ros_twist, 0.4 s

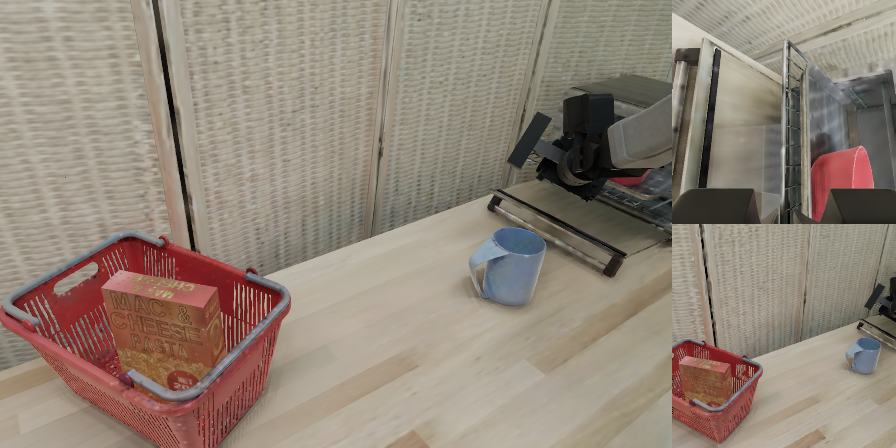R 408 -341 115, 53 -70 -48, -1 -57 82, 11. Camera 4 465 497, 72 -47 -51, -55 -84 1

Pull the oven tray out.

twist: {linear: {x: 0.000, y: 0.019, z: 0.000}, angular: {x: 0.01, y: 0.00, z: 0.01}}
gripper: {position: 0.005}
